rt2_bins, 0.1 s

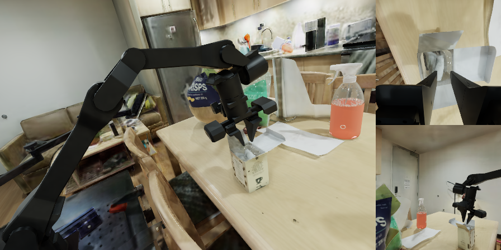R 516 -31 142, 18 -1 -98, 95 -27 18, 22. Camera 211 -376 408, 36 85 -38, 85 -46 -23

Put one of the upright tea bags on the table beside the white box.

0 128 128 127 127 129 130 189
